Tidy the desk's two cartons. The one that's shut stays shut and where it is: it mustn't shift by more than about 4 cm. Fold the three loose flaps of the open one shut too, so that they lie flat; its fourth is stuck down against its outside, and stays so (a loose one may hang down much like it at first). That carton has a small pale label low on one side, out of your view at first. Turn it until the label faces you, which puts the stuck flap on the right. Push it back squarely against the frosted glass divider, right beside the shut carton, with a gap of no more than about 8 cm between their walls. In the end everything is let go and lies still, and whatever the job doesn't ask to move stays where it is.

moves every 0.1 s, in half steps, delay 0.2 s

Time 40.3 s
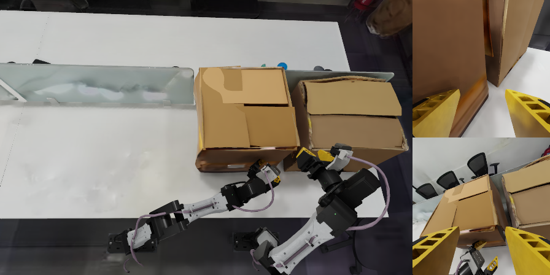C568 R595683315483537591594535503086 L580745314570530564566506425086

L498470402493518493500
L502470405495518491500
L504470411495518491500
L506472414494518494500
L505472417494520494500
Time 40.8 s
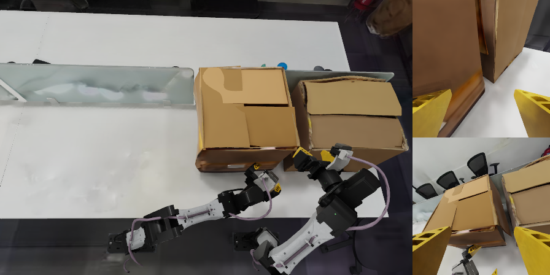C568 R595683315483537591594535503093 L578744308570530564566505425093

L502474416494520494500
L501476415494520494500
L505478417494520494500
L509480424494518494500
L508480429494518494500
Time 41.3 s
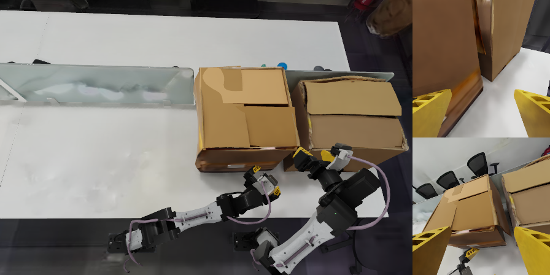C568 R595683316483538591594535503093 L577743305571530564566505425093

L507482432494518494500
L510482433494518494500
L510482433494518494500
L510480433494518494500
L510480433494518494500
L510480433494518494500
L510480433494518494500
L510480433494518494500
L509482443495518496500
L506490464496512498500
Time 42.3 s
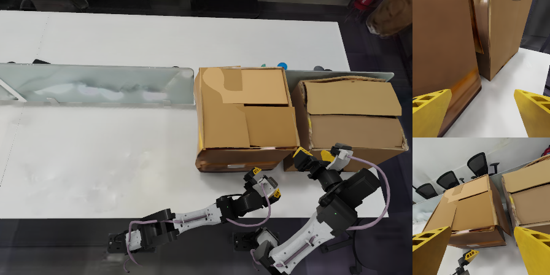C568 R595683316483538591594535503093 L577741301573529562564503423093

L502502485497508499500
L502512492
L502512492
L502508492
L503506493
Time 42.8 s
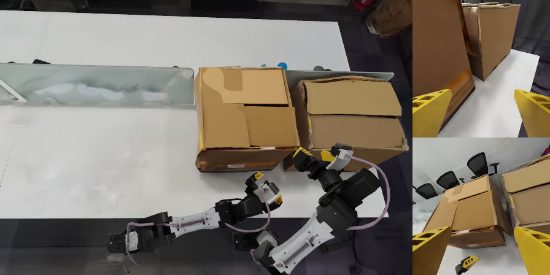C568 R595683316483538591594535503093 L577739297575529559561502421093

L503506493
L503504493
L503504493
L503504493
L503506493
L503504493
L501504494
L501504494
L501504494
L501504494
L501504494
L501504497
L501500497
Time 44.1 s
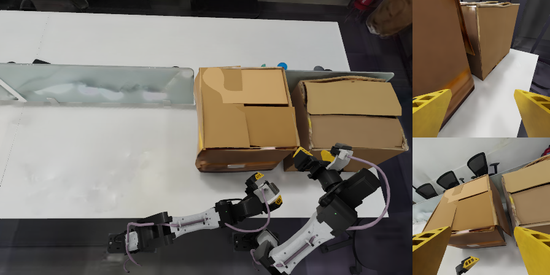C568 R595683316483538591594535503093 L578740297576530558560501420093

hold
hold
hold
hold
hold
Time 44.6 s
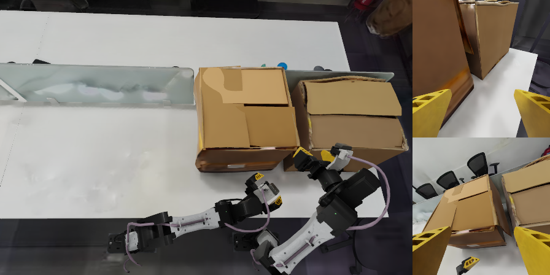C568 R595683316483538591594535503093 L578740297576530557560501420093

done
